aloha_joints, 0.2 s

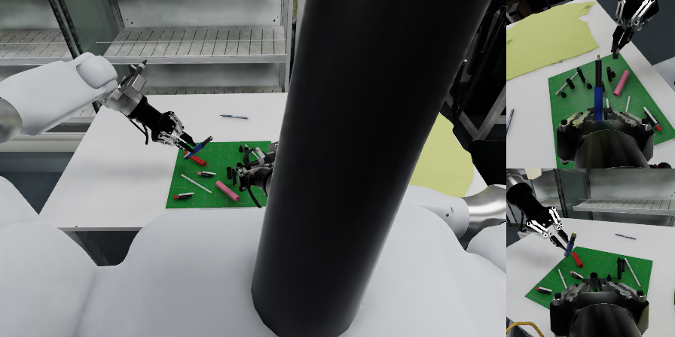R joints -13 52 -47 125 82 -19 57, 474 69 101, 74 46 -49, 48 -87 -11, 13. L joints -31 -43 78 -61 -47 -21 72, 564 192 91, -5 -66 -75, -93 29 -20, 15. Camera -102 29 688, 70 1 -71, -2 -100 -3
[-0.539, -0.756, 1.368, -1.071, -0.820, -0.360, 1.251, 0.17, -0.233, 0.905, -0.825, 2.173, 1.436, -0.331, 0.994, 0.15]

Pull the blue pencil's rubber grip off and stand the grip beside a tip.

[-0.539, -0.756, 1.368, -1.071, -0.820, -0.361, 1.251, 0.00, -0.213, 0.929, -0.832, 2.146, 1.573, -0.496, 1.080, 0.00]
